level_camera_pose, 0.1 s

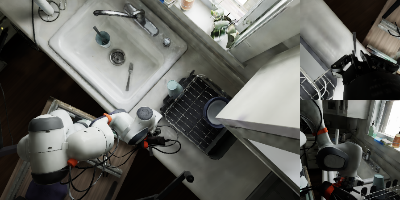R -8 1377 -151, 4 92 -40, -99 -1 -12, 28. Camera 1629, 0 100 4, 100 0 0
R498844212504592460401499488028

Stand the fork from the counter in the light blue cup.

R499844211506591459401500485027
